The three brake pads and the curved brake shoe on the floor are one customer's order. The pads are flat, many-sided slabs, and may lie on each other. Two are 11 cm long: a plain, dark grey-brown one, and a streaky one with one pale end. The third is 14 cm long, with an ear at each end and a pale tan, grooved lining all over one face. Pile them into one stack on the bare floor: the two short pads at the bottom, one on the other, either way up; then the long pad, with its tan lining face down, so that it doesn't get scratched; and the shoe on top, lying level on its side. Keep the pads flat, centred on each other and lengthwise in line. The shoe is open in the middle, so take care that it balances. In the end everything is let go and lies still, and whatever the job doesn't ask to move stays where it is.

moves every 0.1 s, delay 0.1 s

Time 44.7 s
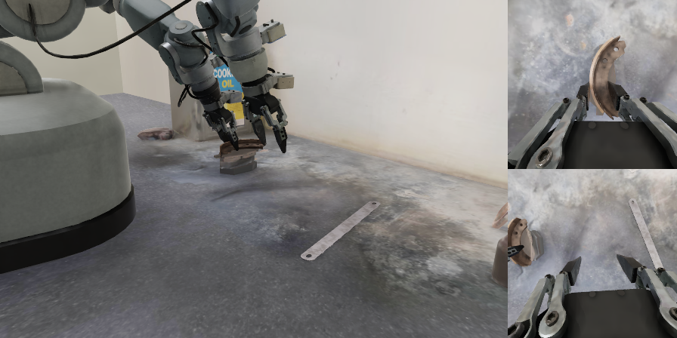C519 R508567469527594518555500417069e489464370 L483582524533590528564500424032e400481563

hold
L500500500500500500525
L500500500500500500525
L500500500500500500522
L499501500500500500508
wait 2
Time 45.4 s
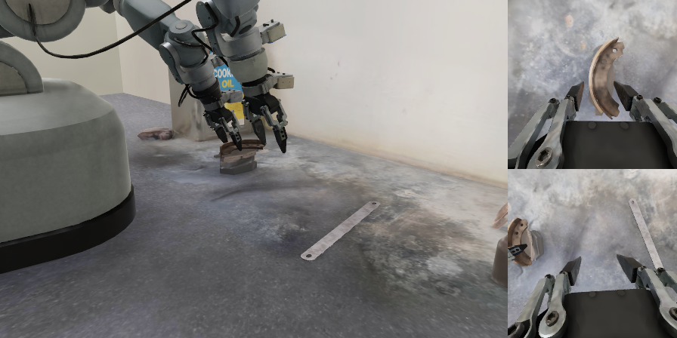C519 R508567469527594518555500417069e489464370 L483582524534590528564500423055e400481564

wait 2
L499489500
L499478500
L497462502
L494452504
L486451505
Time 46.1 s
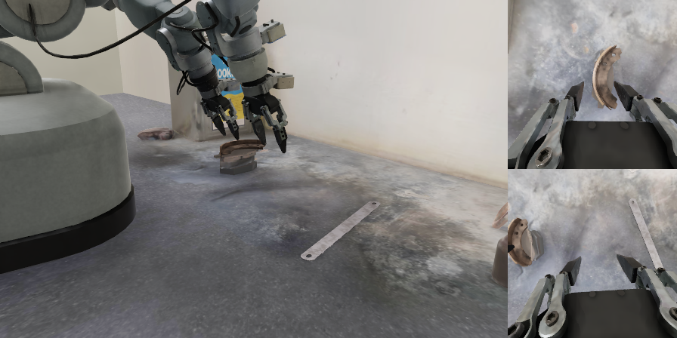C519 R508567469527594518555500417069e489464370 L481572524533590529565501424055e399479567

L479454505
L479466505e491480520
L485476503e496482516
L492488503
L496496501
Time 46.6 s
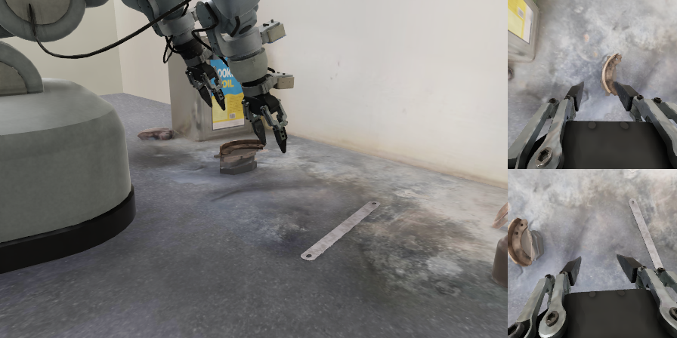C519 R508567469527594518555500417069e489464370 L472555527534590528564500423055e394471576

hold
hold
hold
hold
hold
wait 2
